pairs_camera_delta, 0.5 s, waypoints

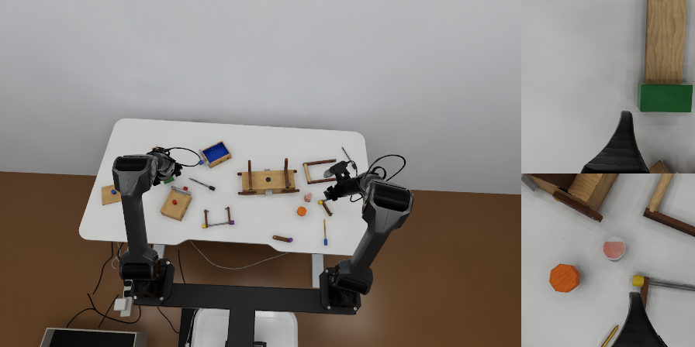R 273 64 1167, -32 15 94, 83 -43 35, 49. L -392 17 1278, -14 25 96, 89 -40 24, 67. Camera 1200, 2 -46 -89

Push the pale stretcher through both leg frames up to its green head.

R: grip=+1 | L: position x=-6 y=+9 z=+37 rotation rx=+0.5 ry=+0.3 rz=+0.4 grip=-1
